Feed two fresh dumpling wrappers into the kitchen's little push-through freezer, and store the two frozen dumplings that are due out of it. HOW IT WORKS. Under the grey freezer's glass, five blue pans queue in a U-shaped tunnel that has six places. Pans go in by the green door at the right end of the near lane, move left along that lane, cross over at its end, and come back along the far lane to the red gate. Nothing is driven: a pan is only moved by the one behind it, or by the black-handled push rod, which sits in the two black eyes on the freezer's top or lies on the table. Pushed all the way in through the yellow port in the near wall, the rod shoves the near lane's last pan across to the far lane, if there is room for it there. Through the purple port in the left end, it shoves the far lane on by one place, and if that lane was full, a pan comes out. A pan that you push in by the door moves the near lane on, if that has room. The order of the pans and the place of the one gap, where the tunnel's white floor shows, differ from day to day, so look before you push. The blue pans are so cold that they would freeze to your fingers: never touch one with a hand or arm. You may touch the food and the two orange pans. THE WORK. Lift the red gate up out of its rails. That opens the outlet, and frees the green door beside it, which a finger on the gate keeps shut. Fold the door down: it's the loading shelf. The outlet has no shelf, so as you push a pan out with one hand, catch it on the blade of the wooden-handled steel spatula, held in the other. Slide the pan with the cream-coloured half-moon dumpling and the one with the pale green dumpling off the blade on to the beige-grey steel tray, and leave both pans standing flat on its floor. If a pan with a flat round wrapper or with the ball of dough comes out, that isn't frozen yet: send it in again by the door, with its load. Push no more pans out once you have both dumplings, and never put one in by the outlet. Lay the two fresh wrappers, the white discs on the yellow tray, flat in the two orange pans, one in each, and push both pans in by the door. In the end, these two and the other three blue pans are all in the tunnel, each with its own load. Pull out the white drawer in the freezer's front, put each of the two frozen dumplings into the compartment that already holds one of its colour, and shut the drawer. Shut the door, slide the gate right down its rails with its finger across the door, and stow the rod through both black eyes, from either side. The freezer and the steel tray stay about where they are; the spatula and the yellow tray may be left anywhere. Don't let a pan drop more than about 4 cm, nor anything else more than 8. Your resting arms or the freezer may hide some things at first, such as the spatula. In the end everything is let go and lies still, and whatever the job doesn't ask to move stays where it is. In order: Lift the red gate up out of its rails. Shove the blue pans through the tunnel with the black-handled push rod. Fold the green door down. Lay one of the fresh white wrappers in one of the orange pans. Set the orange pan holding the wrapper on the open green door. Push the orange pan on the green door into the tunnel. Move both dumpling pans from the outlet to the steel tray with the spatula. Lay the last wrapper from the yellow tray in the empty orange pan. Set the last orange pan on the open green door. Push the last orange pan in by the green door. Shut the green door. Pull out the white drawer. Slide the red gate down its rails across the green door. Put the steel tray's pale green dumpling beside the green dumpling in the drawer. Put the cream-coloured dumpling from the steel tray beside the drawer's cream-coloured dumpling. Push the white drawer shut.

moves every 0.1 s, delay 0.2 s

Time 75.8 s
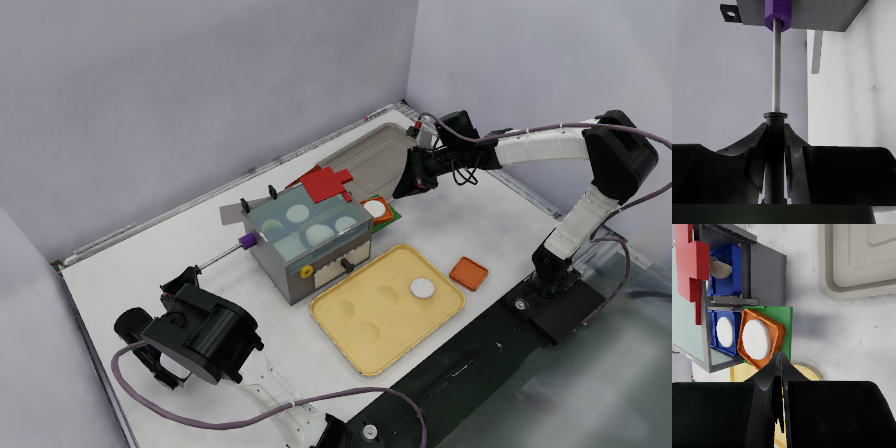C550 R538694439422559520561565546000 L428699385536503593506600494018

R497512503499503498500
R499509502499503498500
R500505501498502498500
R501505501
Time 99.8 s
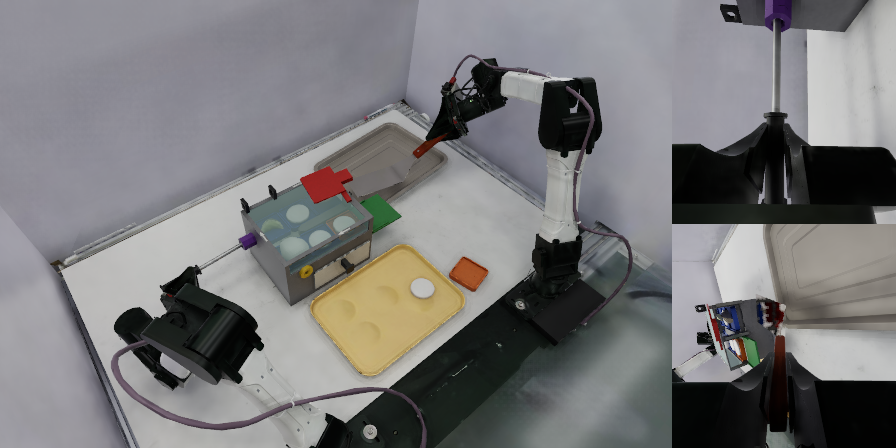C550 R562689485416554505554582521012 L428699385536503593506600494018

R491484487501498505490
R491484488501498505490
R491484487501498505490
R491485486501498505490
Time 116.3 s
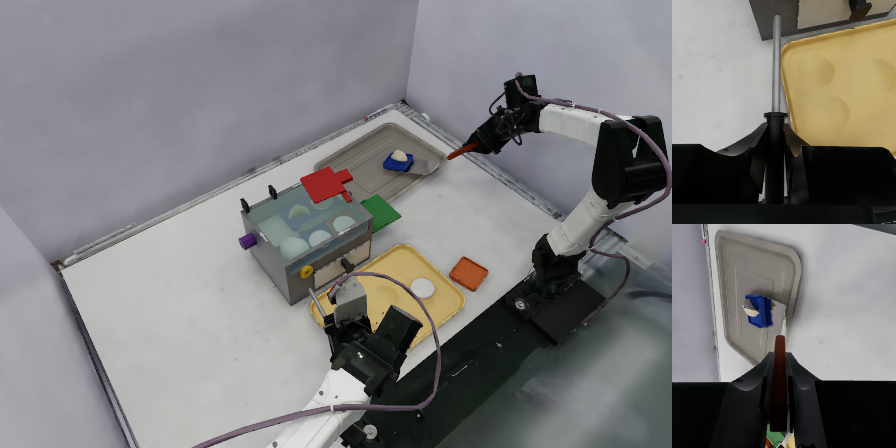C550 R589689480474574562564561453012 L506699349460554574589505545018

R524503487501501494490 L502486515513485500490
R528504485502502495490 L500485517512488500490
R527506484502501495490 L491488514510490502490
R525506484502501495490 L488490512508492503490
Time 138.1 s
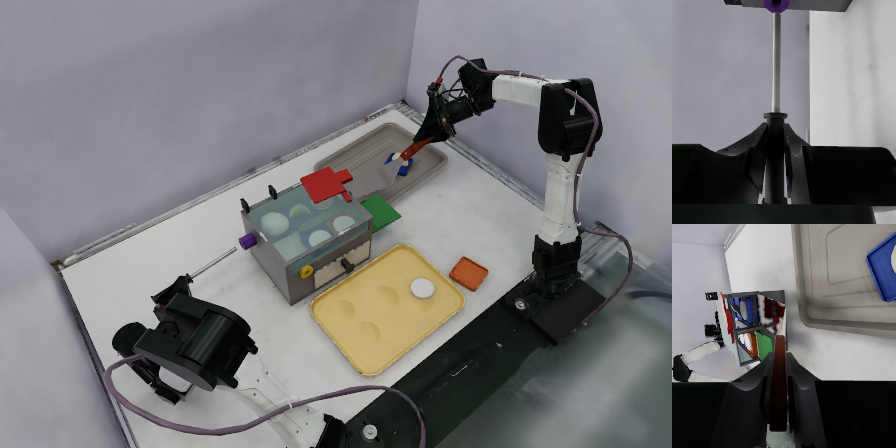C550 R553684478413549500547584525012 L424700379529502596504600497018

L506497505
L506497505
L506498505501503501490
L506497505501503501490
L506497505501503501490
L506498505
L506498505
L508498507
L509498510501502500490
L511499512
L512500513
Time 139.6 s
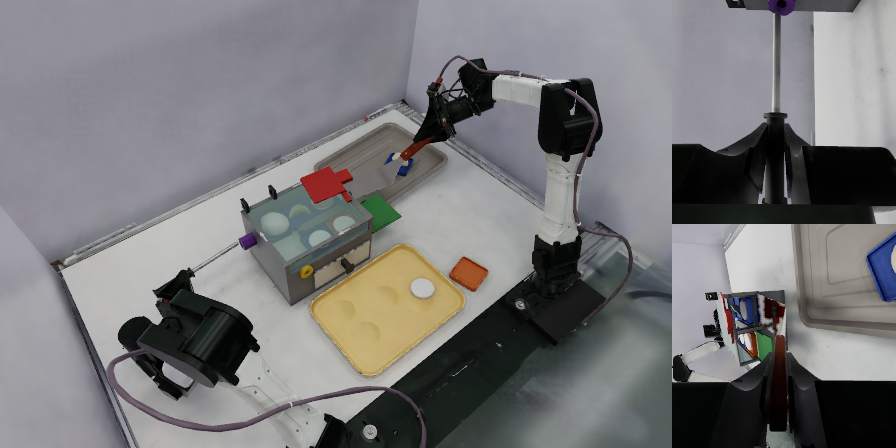C550 R553684478413549500547584525012 L425698382529501596502600498018

L511506505499504498490
L510506503499504498490
L510505503499504499490
L510504503500504499490
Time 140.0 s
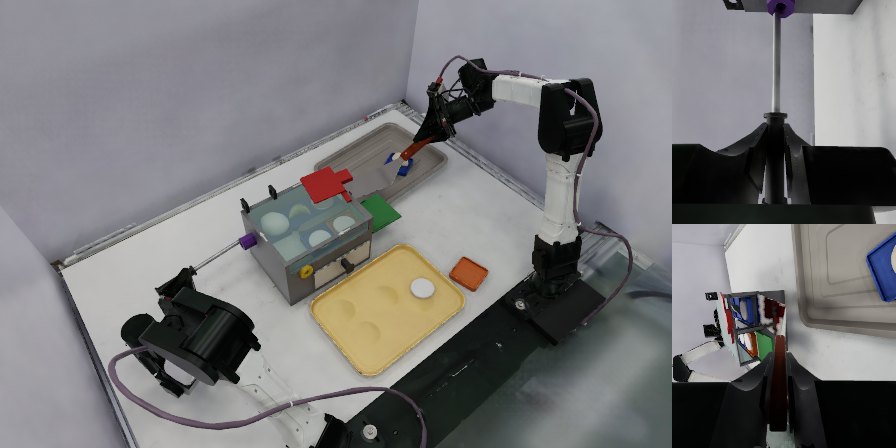C550 R553684478413549500547584525012 L426698383529502596502600498018

L510503503500504499490
L510502503500504500490
L510502503500504499490
L510503503500504499490
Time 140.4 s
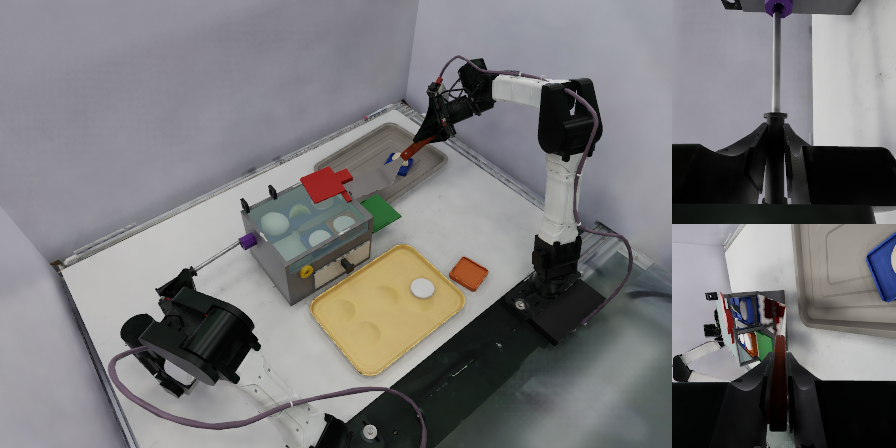C550 R553684478413549500547584525012 L426699383529502596503600497018

L510502503500504499490
L510502503500504499490
L510502503500504499490
L510502503500504499490
L510502503500504499490
L510502503500503499490
L510502502500503499490
L510502500500503499490
L511503499500503499490
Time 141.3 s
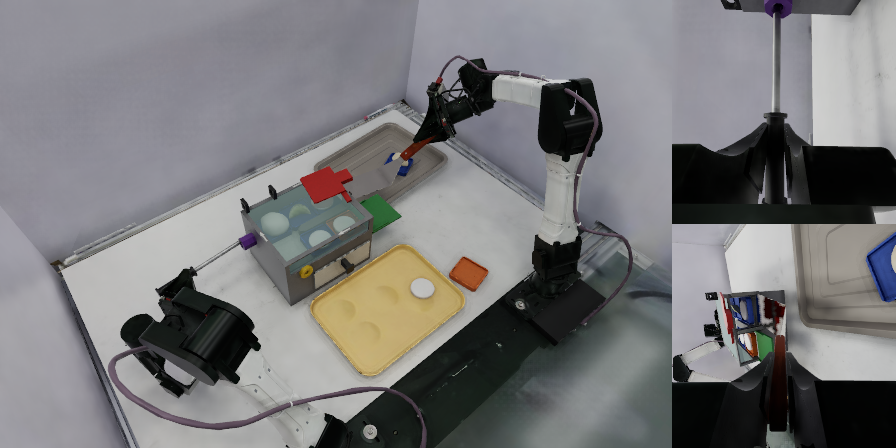C550 R553684478413549500547584525012 L426699383529502596503600497018

L511504497500503499490
L511504497500503499490
L511504498500503499490
L511504498500504499490
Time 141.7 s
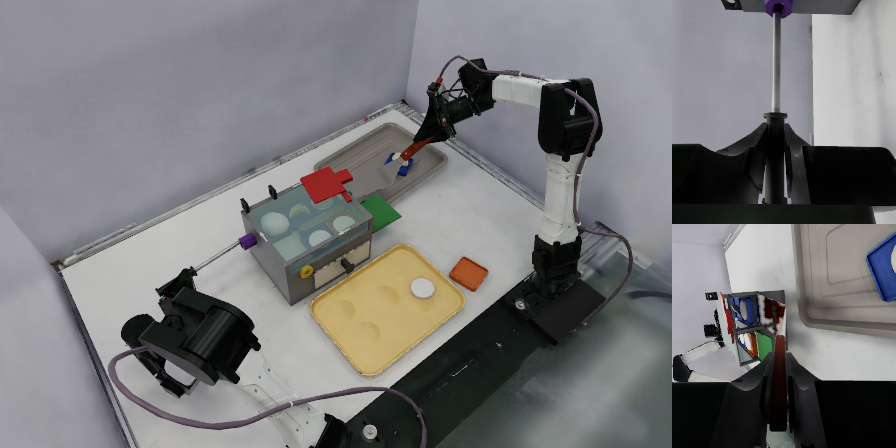C550 R553684478413549500547584525012 L426699383528502596502600497018

L511504498499504498490
L511504498499504498490
L511504498499504498490
L511504498500504498490
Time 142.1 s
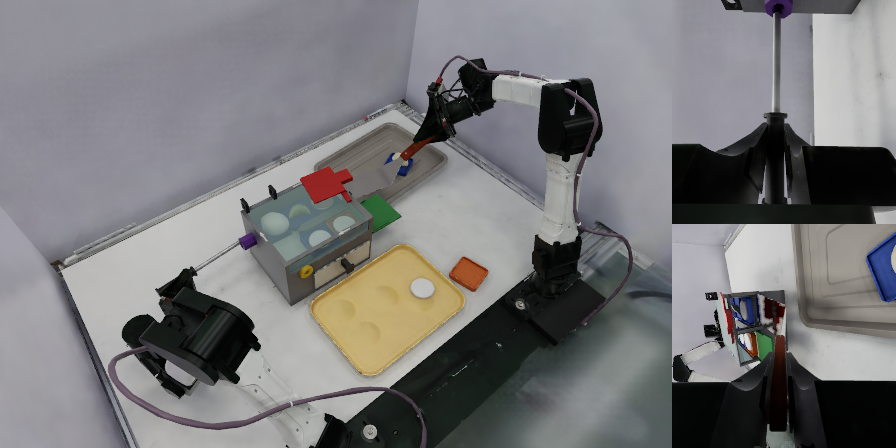C550 R553684478413549500547584525012 L426699383528502596502600498018

L511503498500504499490
L511503498500504499490
L511503498500504499490
L511503498500504499490
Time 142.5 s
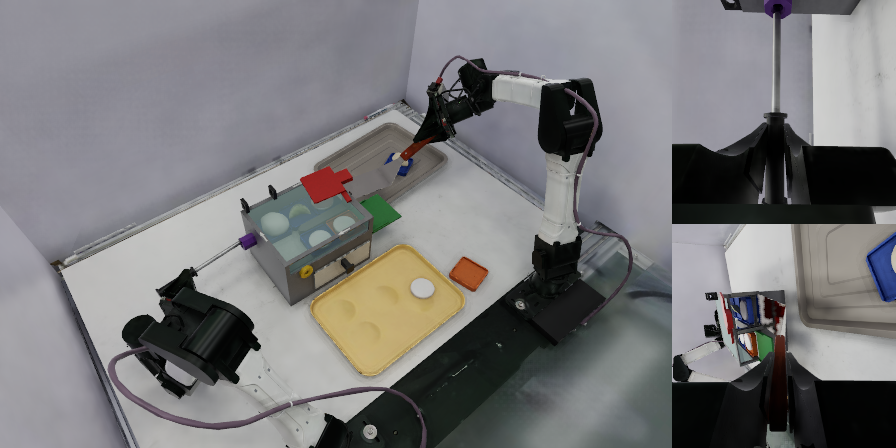C550 R553684478413549500547584525012 L426699383528502596502600497018

L511503498500504499490
L511503498500504499490
L507503497500503499490
L504502496499502498490
L502502495
L499502494499501498490
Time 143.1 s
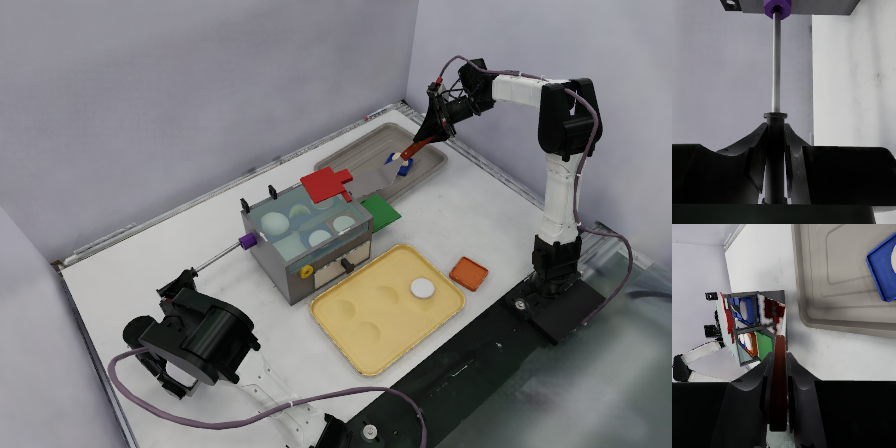C550 R553684478413549500547584525012 L426699383528502596502600498018

L496501493500500498490
L494500494
L497500496500499500490
L497500496
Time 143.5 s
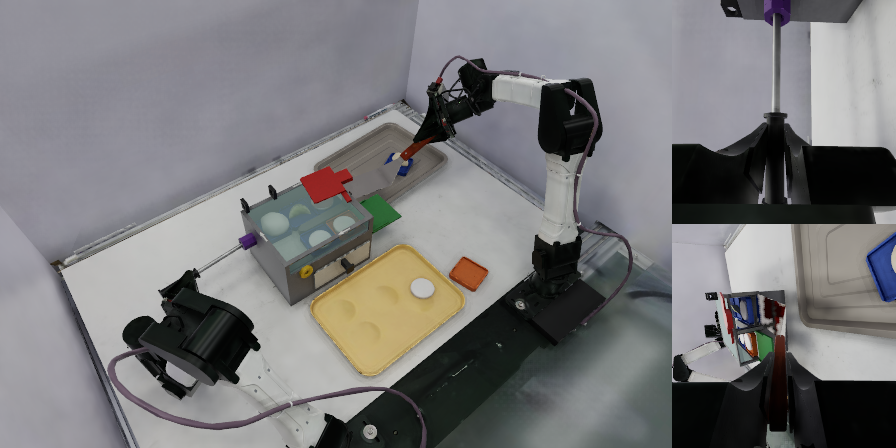C550 R553684478413549500547584525012 L427699382531502595503600497018

L497500496
L497501496
L497501496
L497501496
L497501496
L497501496
L497501496
L497501496
L497500497
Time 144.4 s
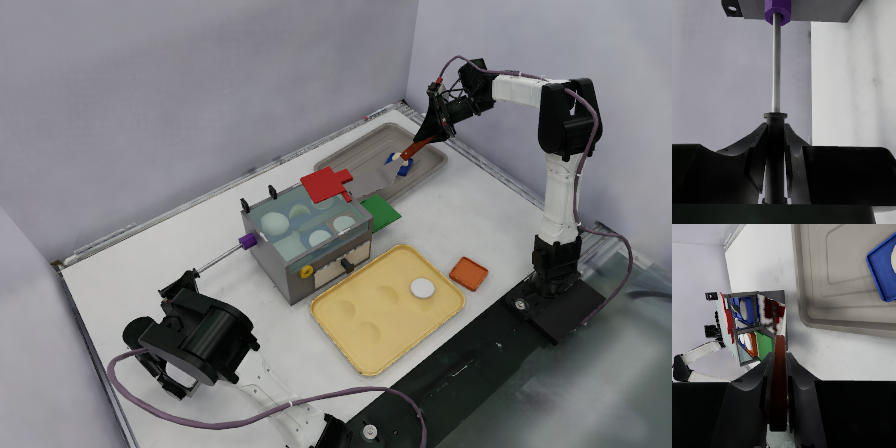C550 R553684478413549500547584525012 L427699382531501595503600497018

L498500499
hold
L498500500
hold
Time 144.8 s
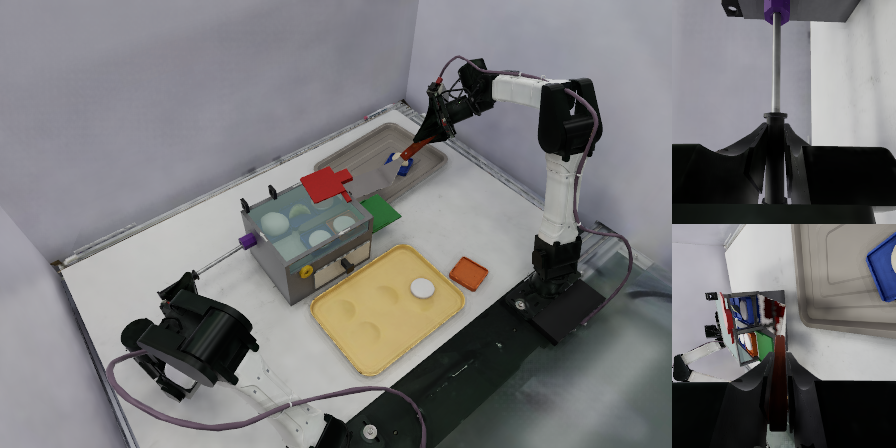C550 R553684478413549500547584525012 L427700381531502595503600497018

L498499500
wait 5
L497499500500498500490
L497498500500497500490
L497498500500497500490
L496498500500497501490
L497497501
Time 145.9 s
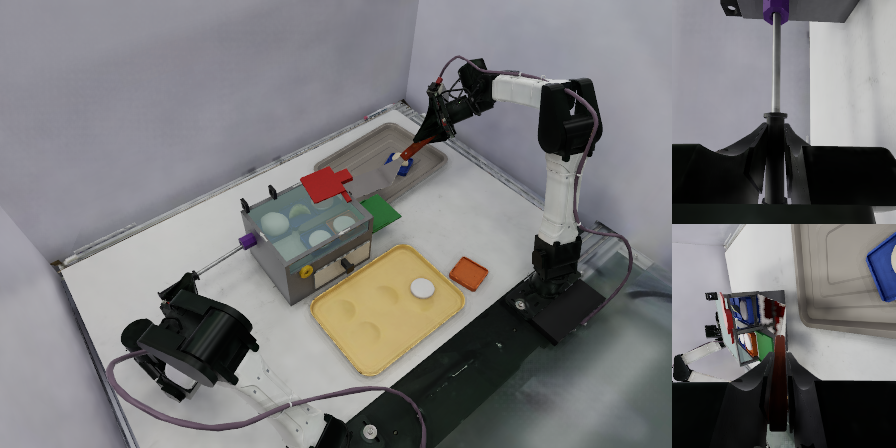C550 R553684478413549500547584525012 L427700381531502595504600497018

L498497501500499501490
L498497501
L498497500
L498495501
L498495501
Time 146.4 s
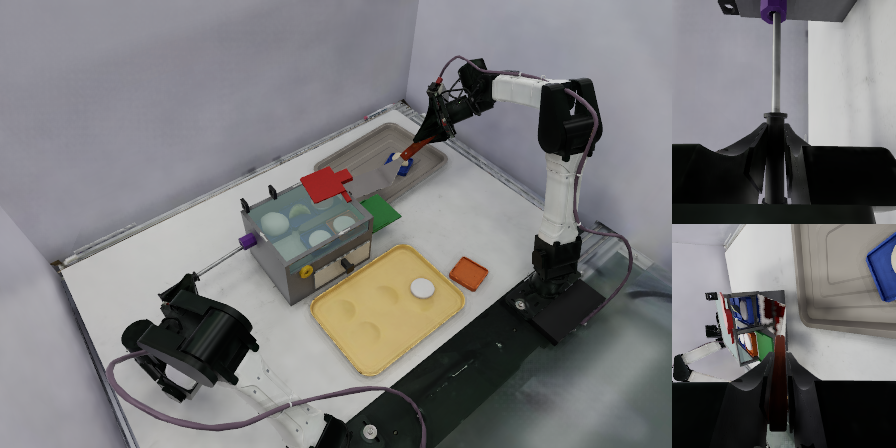C550 R553684478413549500547584525012 L427701381530502595505600496018

L498494501
L498494501
L498494501
L498494501
L498494501
L498494501
L498494501
L497494500
L497494500
L496492501502499503490
L496489502502499503490
L496489501502499503490
L496491501502499503490
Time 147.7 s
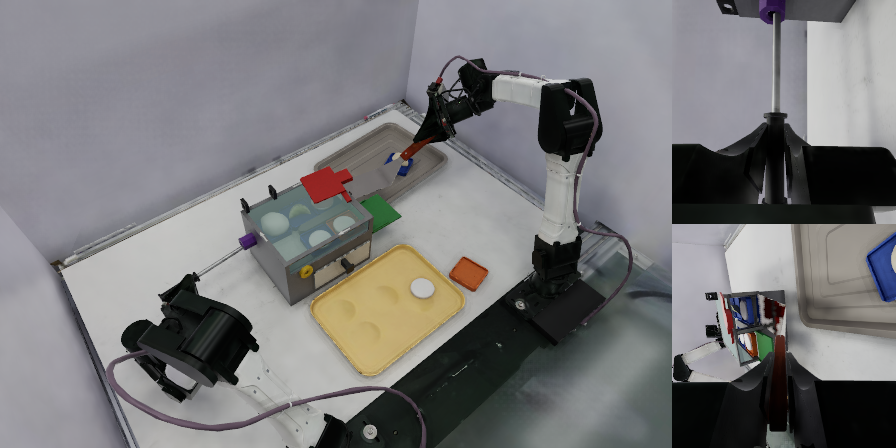C550 R553684478413549500547584525012 L427701381530502595505600496018

L497494501501499502490
L498496501500500501490
L498497501
L498497501
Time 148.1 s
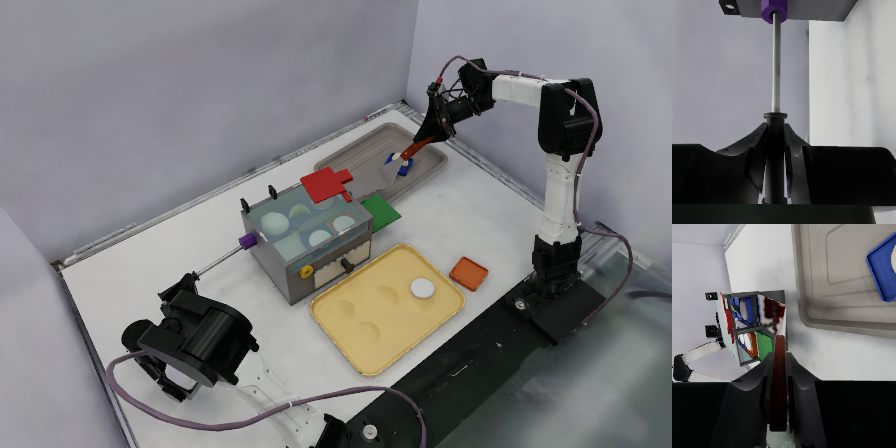C550 R553684478413549500547584525012 L427700381530502595504600497018

L498495501
L498494501
L498494501
L498494501
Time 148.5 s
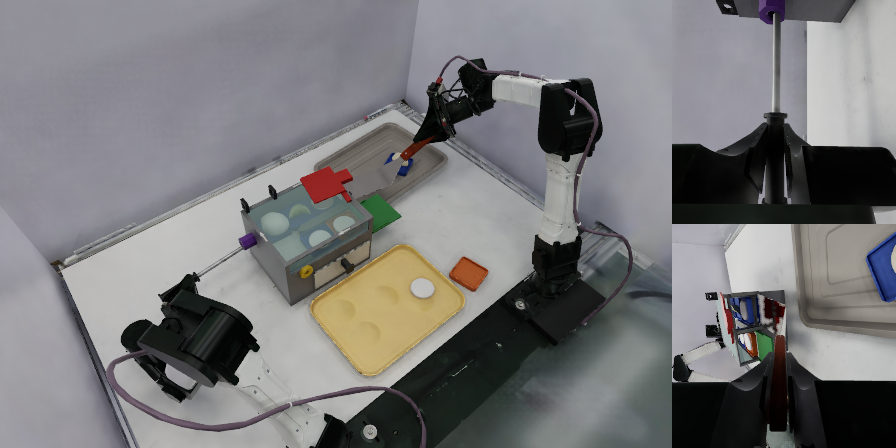C550 R553684478413549500547584525012 L427701381530502595505600496018

L498494501
L498494501
L498494501
L498494501
L498496501
L498498501
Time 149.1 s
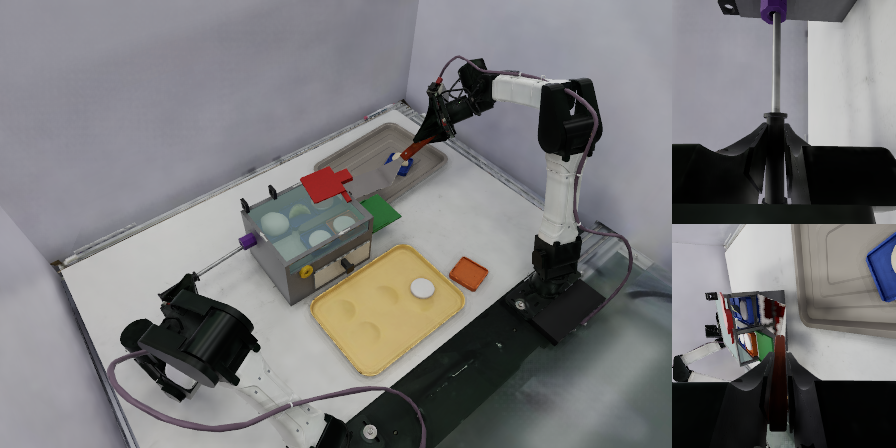C550 R553684478413549500547584525012 L427700381530502595504600496018

L498499501
L498499501
L498499501
L498499501
L498499501
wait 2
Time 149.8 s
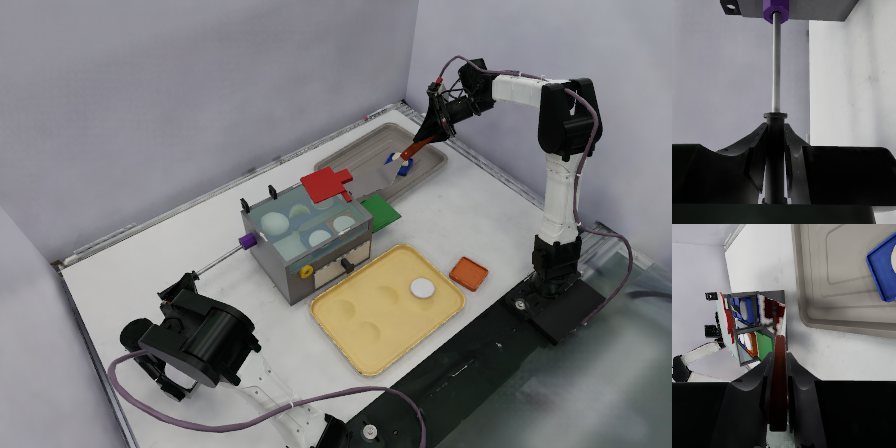C550 R553684478413549500547584525012 L427700381530502595504600497018

hold
L502502503
L504502506500501499490
L504502507
L505502508500502499490
L507503510
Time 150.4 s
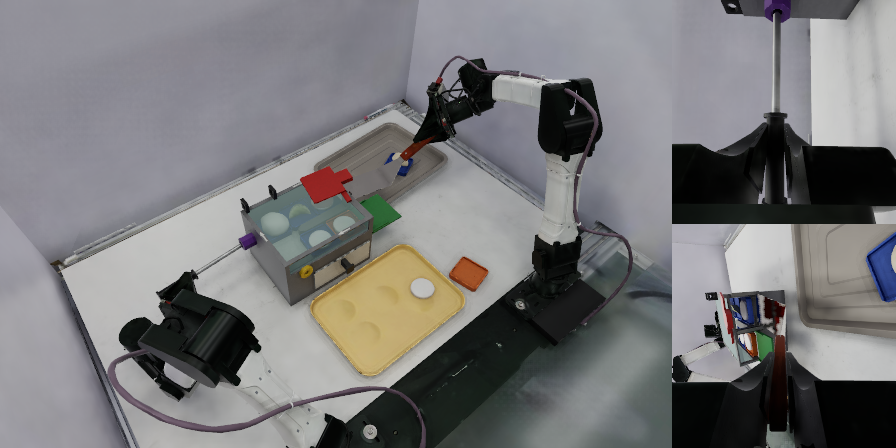C550 R553684478413549500547584525012 L427699381530502595503600497018

L507505510
L506505507
L506504506
L506504505
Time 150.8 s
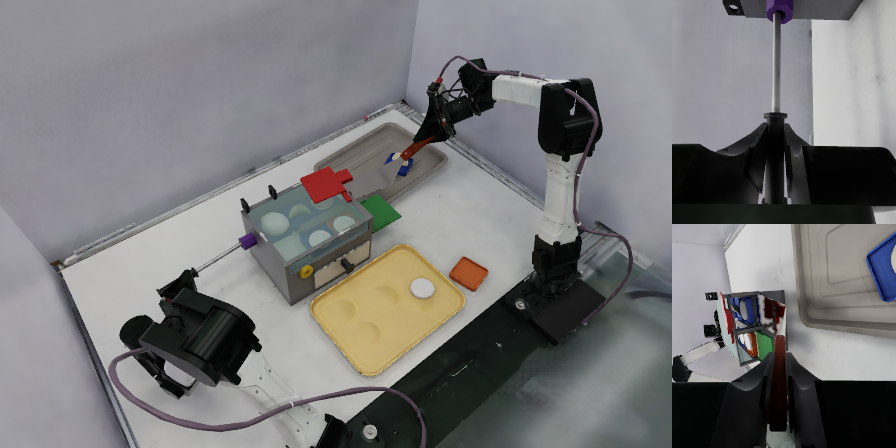C550 R553684478413549500547584525012 L427699382530502595502600497018

L506504505
L507504505
L506504505
L506504505
L506504505
L507504505
L507504505
L506504505
L506504505
L506504505
L506504505
L506504505
L506503505
L506503504
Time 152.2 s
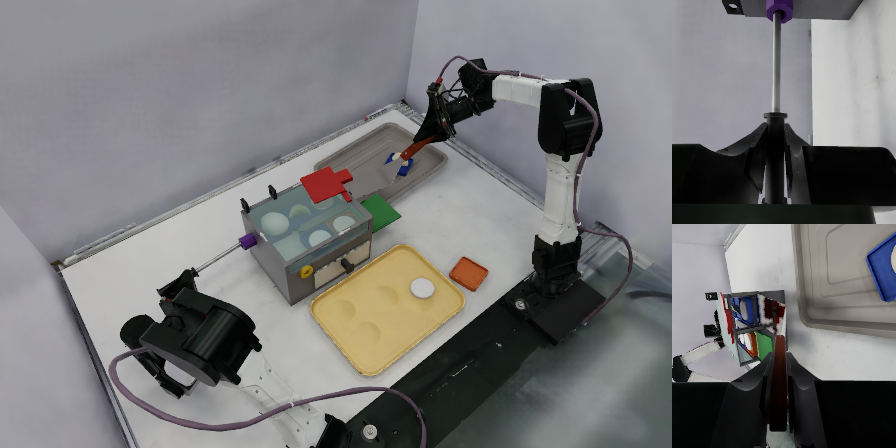C550 R553684478413549500547584525012 L427699382530502595503600497018

L506503504
L506503504
L506503504
L505504503
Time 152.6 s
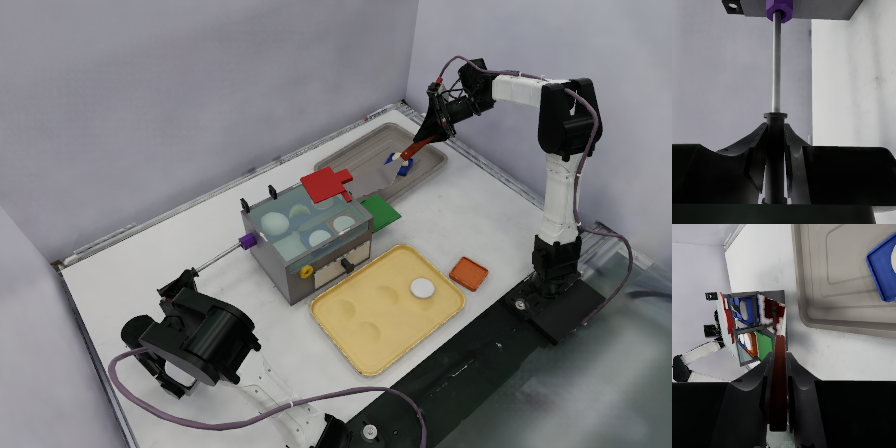C550 R553684478413549500547584525012 L427699382530502595503600497018

L505505502
L505504502
L504503502
L502503500
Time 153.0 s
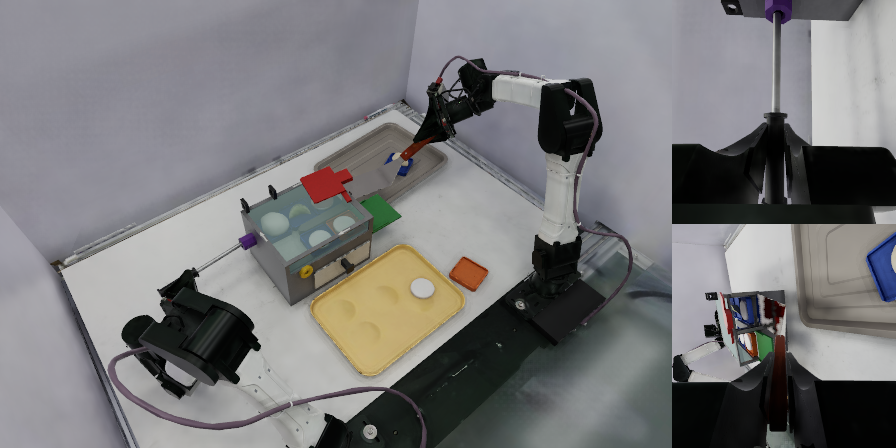C550 R553684478413549500547584525012 L427699383531502595503600497018

L497503495
L495503493
L495503493
L495503493
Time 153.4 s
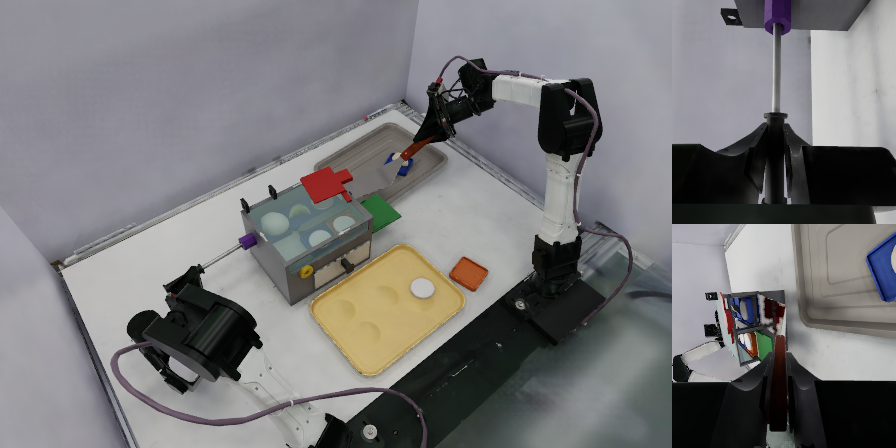C550 R553684478413549500547584525012 L429699385533502595503600497018

L495503493
L495503493
L495503493
L497503494
L497503495
L498502496
L499502498
L500502498
L500502498
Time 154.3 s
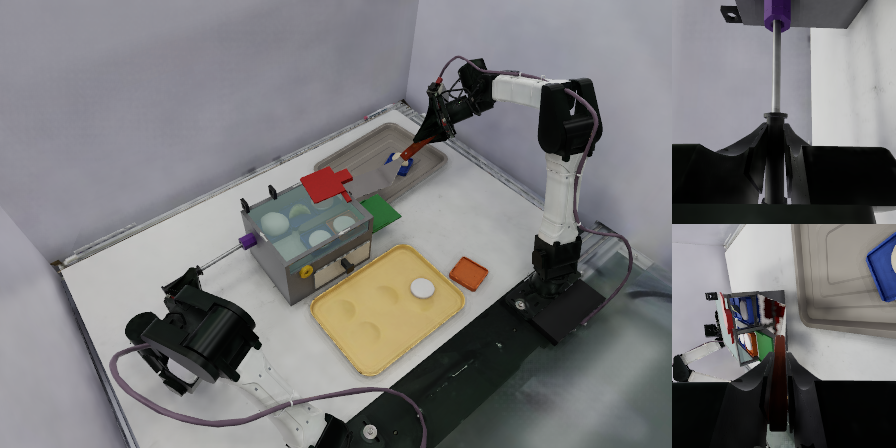C550 R553684478413549500547584525012 L429699384532502595503600497018

L500502498
L499502498
L500502498
L500502498
L500502498
L500502498
L500502498
L503502504499502499490
L507501510499504497490
L514500515499503498490
L519498519500502500490
L526498524501502500490
L528498525500502500490
L527499523500501499490
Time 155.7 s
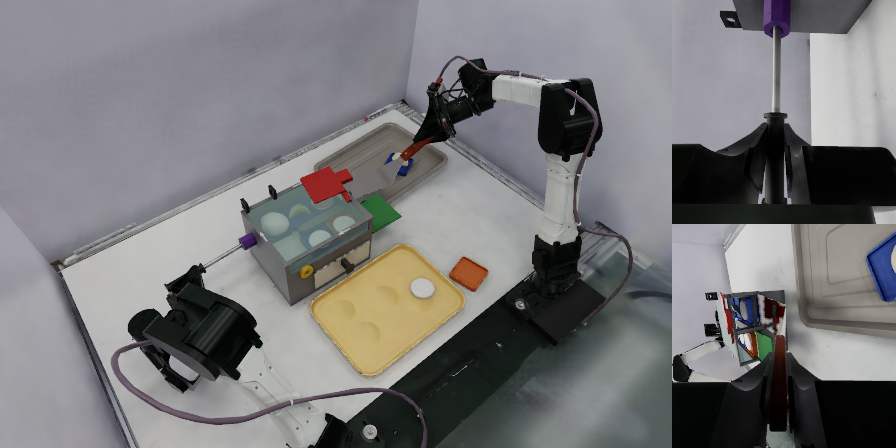C550 R553684478413549500547584525012 L431699387534502594503600497018

L526499522500501499490
L526499522500501499490
L526499522
L521499517500501499490
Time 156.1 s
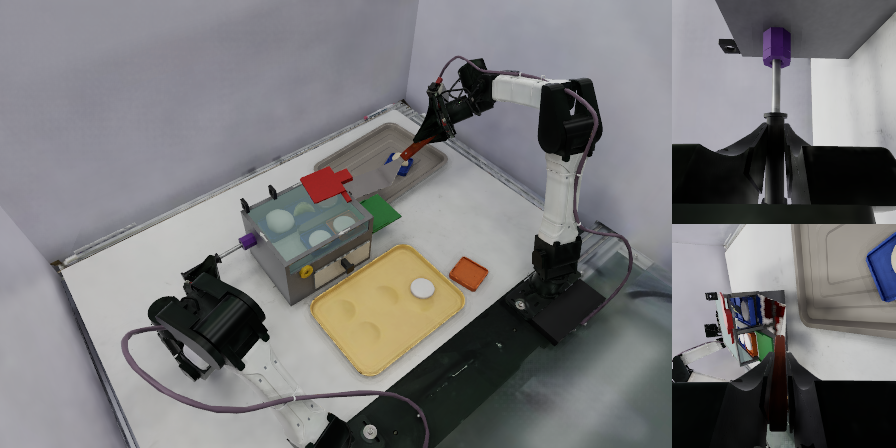C550 R553684478413549500547584525012 L438699393537502593503600497018

L518499515
L515499513
L514499513500500499490
L514499513
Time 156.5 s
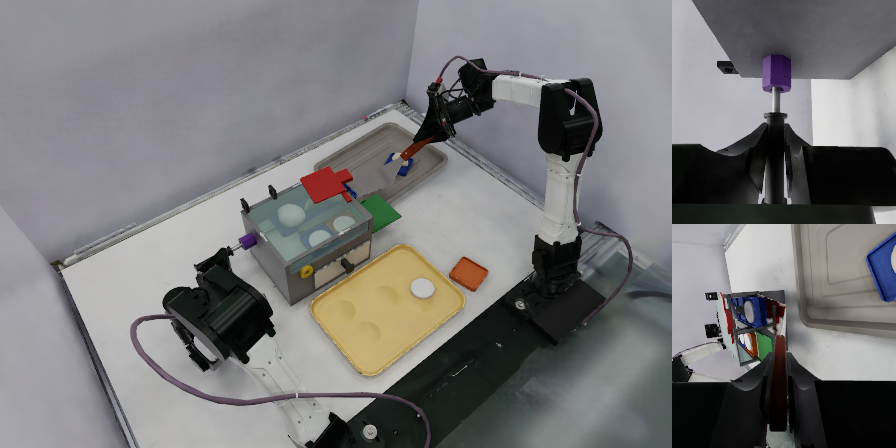C550 R553684478413549500547584525012 L443699398539502592503600497018

L511500510
L510500510500500500490
L509500510
L509500510
